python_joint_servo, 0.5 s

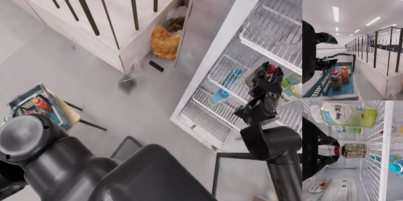R joints -48 -37 55 -104 114 -17 48, 662 -108 408, 97 11 -21, -12 99 0, 36. L joints 98 17 12 -122 -1 20 73, -133 578 283, 34 93 -16, -5 -15 -99, 59. Camera 123 51 937, 24 20 -95, 64 -77 0
right.servo_j([-0.846, -0.653, 0.966, -1.811, 1.994, -0.300, 0.842])
right.gripper.move(0.036)
left.servo_j([1.703, 0.302, 0.217, -2.137, -0.026, 0.351, 1.268])
left.gripper.move(0.059)

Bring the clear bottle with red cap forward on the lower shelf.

right.servo_j([-0.844, -0.653, 0.966, -1.811, 1.996, -0.298, 0.842])
right.gripper.move(0.056)
left.gripper.move(0.060)
